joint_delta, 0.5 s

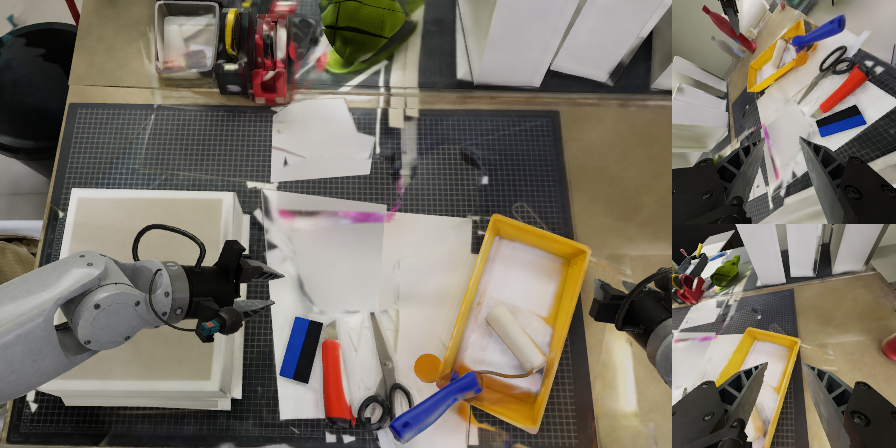R joints 14 30 -27 -127 93 38 -11, 348 -387 171, 67 11 -74, -2 -99 -16, 40. L joints 156 12 -133 -129 -13 -5 -26, 330 85 172, 26 -71 -66, -71 32 -63, 41. Camera 86 -12 1051, 36 1 -93, 3 -100 0

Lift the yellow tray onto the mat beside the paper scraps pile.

R513438428508625442345499 L557932431615564499526499
